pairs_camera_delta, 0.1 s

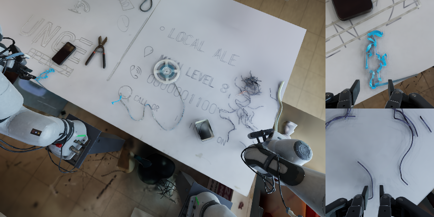R 497 235 887, 0 24 97, 98 -18 5, 23. L -808 -211 956, 9 17 98, 57 80 -19, 52. Camera 943, 0 -23 -97

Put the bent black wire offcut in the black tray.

R: rotation rx=+0.1 ry=+0.0 rz=-0.1 grip=-1 | L: position x=-6 y=+1 z=+3 rotation rx=+0.0 ry=+0.1 rz=+0.5 grip=-1
